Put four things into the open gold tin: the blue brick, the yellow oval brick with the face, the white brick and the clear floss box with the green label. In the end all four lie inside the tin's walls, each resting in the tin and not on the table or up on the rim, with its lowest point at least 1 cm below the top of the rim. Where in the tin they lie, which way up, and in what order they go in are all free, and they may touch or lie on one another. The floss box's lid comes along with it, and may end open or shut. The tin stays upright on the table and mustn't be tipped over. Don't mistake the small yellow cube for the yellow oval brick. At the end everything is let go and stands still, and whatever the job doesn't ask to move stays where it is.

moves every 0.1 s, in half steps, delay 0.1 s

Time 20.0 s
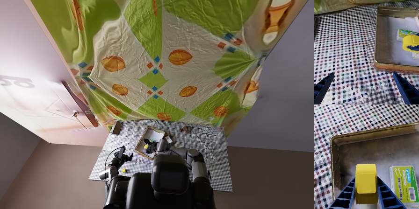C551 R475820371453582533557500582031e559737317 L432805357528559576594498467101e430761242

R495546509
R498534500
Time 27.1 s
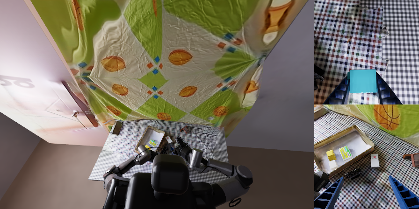C551 R537769357467570564587497548080e618714285 L515820335558582497495500400038e424758298

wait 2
L496474527500492500490
L490450556500484500490
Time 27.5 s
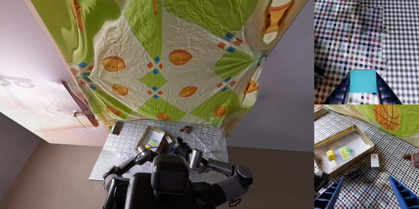C551 R537769357467570564587497548080e618714285 L514820335557582497496499400038e424758298

L488454576502480500490
L486474575502478500490
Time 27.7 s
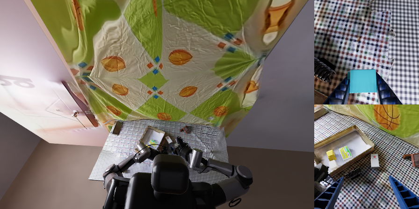C551 R537769357467570564587497548080e618714285 L513814344557582502504500400038e424756301

L486490571500476500490
L486492573502476500490
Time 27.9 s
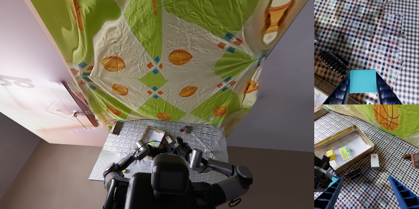C551 R537769357467570564587497548080e618714285 L511813349557582505510499401038e424756302

L486494575502474500490e505488522
L486494575500472500490e507488523
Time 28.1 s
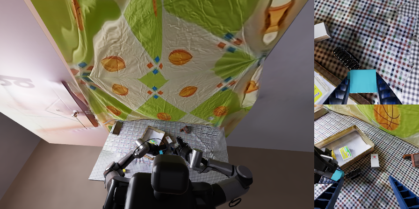C551 R537769357467570564587497548080e618714285 L510812356556582511520499402038e425755304

L484498573500474502490
L486498573502472500490
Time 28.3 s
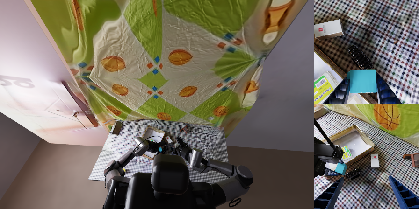C551 R537769357467570564587497548080e618714285 L508812363555582516529499404038e426754306

L488500572502472500490
L488502572502472500490
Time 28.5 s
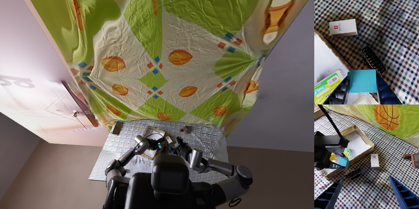C551 R537769357467570564587497548080e618714285 L506812371553582522539499408038e427753308

L488504574502474500490
L488506572500474500490
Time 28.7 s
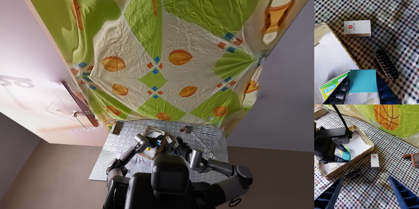C551 R537769357467570564587497548080e618714285 L505813380550582528550500413038e430753310

L486510573500474500490
L488512570502476500490
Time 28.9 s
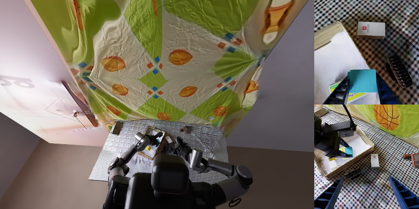C551 R537769357467570564587497548080e618714285 L503814385547582532556500417038e433752312

L487520568500478500490
L489524566500480500490
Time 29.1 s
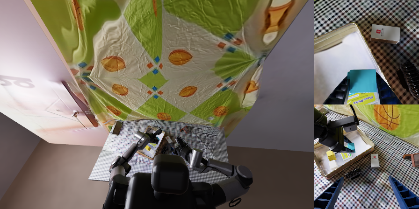C551 R537769357467570564587497548080e618714285 L502816392544582536563500422038e436751314

L490538558502486500490
L492548547502490500490
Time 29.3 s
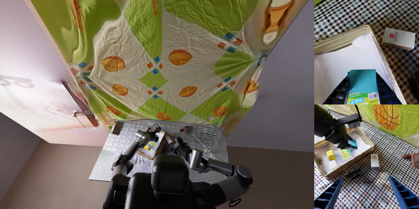C551 R537769357467570564587497548080e618714285 L500819399542582539568500427038e440749317

L494548527498494500490
L500538516
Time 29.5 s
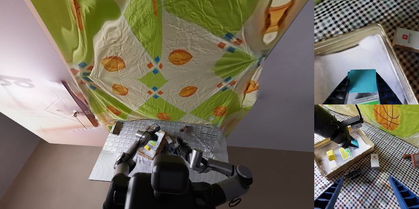C551 R537769357467570564587497548080e618714285 L499824403541582540570500429038e444748319

L501526508
L503518504
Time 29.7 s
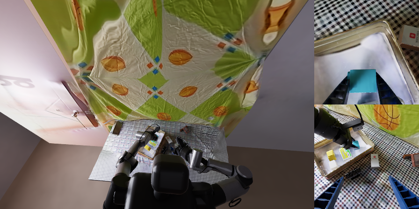C551 R537769357467570564587497548080e618714285 L499828404541582540570500429038e448746320

L502508502502500500520
L502502502502500500520
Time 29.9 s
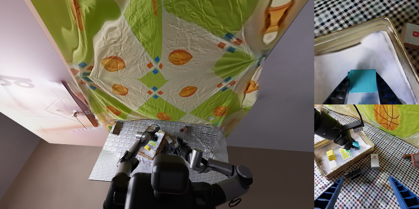C551 R537769357467570564587497548080e618714285 L499829404541582540570500429040e449745321

L502500500500500500515e491494505
Le491492507
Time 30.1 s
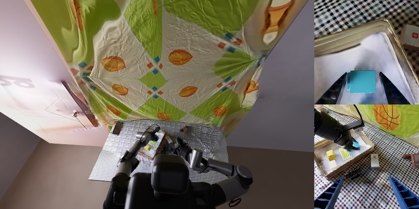C551 R537769357467570564587497548080e618714285 L500829404541582540571499429056e449745321

L492472499
L489444495
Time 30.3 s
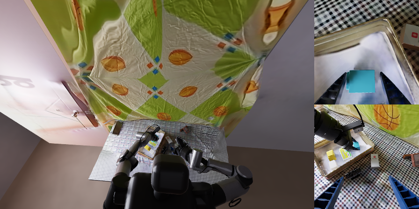C551 R537769357467570564587497548080e618714285 L499827404541582540571499429056e446745321

L482436488
L477444477
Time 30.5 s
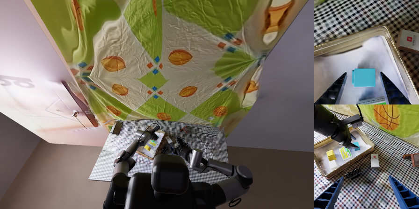C551 R537769357467570564587497548080e618714285 L498820404541582541571500429056e440746320

L468450470500502500524
L461454467500502500524
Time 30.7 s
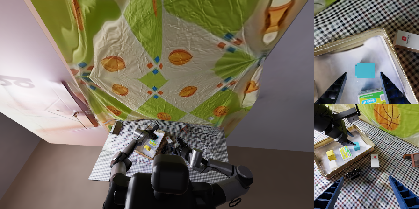C551 R537769357467570564587497548080e618714285 L494814401541582541571500429066e433746318

L476478475498500500513
L496498486
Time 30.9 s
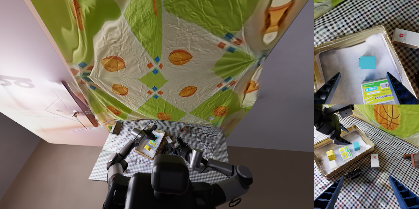C551 R537769357467570564587497548080e618714285 L491811400540582541571501429079e430746317

L507506491
L507506491
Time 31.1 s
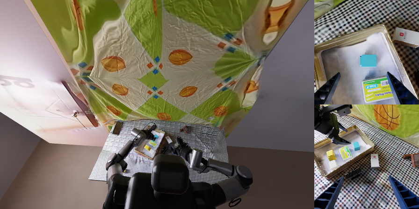C551 R537769357467570564587497548080e618714285 L491810399540582541571501430079e429746317

L505506491
L505506491
L503504495
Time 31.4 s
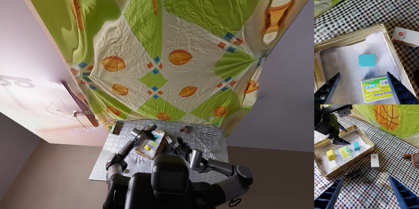C551 R537769357467570564587497548080e618714285 L491811399540582541571500429079e429746317

hold
hold
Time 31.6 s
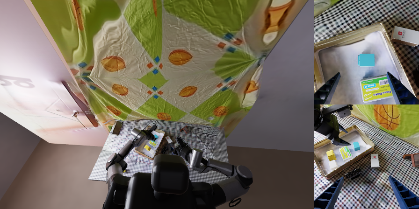C551 R537769357467570564587497548080e618714285 L491811399541582540571500429079e429746317

hold
hold
